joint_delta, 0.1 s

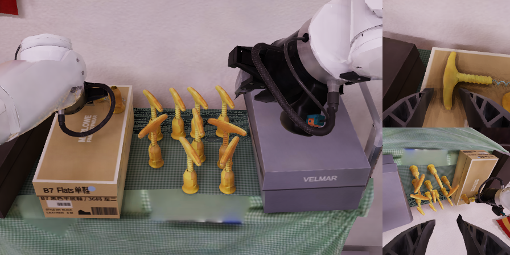R joints 59 -52 -39 -98 4 -34 39, 492 -55 333, 48 41 -78, -13 91 40, 34. L joints -19 -65 45 -53 -148 30 29, 704 270 117, 62 12 -77, 16 -99 -3, 39. Camera 14 5 728, 71 3 -70, 3 -100 -2

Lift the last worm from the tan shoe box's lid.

R500500500500500500500502 L500500500500500500500461
